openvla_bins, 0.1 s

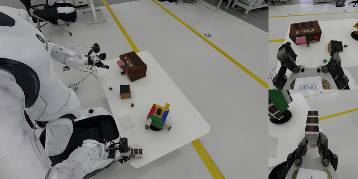R -6 368 741, 93 20 31, 4 78 -62, 28. L -200 -213 991, 91 -4 40, 29 75 -59, 120. Camera 865, 0 -62 -78

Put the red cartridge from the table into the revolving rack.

128 121 125 129 112 142 25 128 128 128 128 128 128 255
